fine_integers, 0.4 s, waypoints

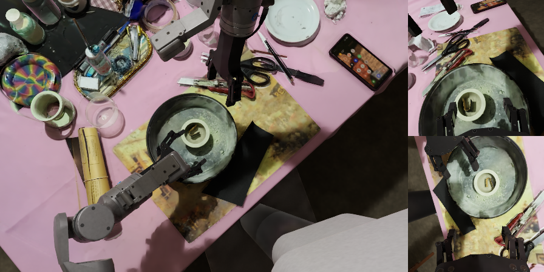R 367 70 203, -39 24 -89, 92 16 -36, 72. L 281 164 120, 33 -79 -52, -94 -31 -14, 72. Camera 202 167 771, 15 -6 -99, -32 -95 1
36701,7006,20292,-17800,-19871,1160,7183,28082,16407,12006,18726,-14744,11775,7168

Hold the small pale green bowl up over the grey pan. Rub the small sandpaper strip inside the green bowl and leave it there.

36770,6962,20275,-17817,-19889,1154,7240,27424,18100,14001,18758,-14820,11764,7240
